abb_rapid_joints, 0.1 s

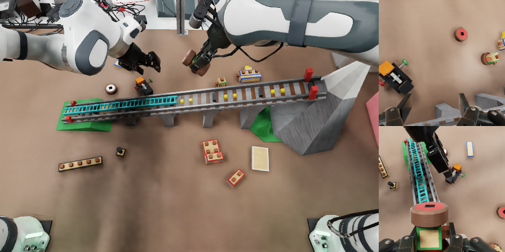R joints 45 11 -6 -107 28 134 -48, 494 -45 307, 5 45 -89, 94 -32 -12, 43. L joints -8 21 -28 -118 -10 159 -17, 564 122 183, 21 -40 -89, -15 -91 38, 70. Camera -1 -5 847, 45 -3 -89, 0 -100 3
T_ROB_R: MoveAbsJ [45.4,11.4,-6.2,-106.7,28.2,134.0,-47.5], vmax, fine, tool0;
T_ROB_R: g_MoveTo 43.0;
T_ROB_L: MoveAbsJ [-7.5,20.7,-27.9,-117.6,-10.0,159.4,-16.6], vmax, fine, tool0;
T_ROB_L: g_MoveTo 69.9;

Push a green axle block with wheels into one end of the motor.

T_ROB_R: g_MoveTo 2.5;
T_ROB_L: MoveAbsJ [-21.8,26.0,-12.7,-107.8,2.2,146.6,-47.9], vmax, fine, tool0;
T_ROB_L: g_MoveTo 70.2;
